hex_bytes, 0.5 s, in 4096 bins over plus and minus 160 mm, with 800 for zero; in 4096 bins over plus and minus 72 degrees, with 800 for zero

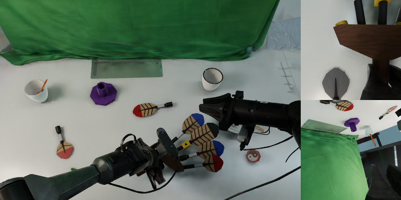R 158 575 326, -82 43 39, -52 -26 -81, 19. L 30 770 233, 28 93 23, 49 7 -87, 22. Camera 824, 1 86 51, 100 -2 0

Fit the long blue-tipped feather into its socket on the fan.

800800800800800800CD87518C69657D47D67F9FFF
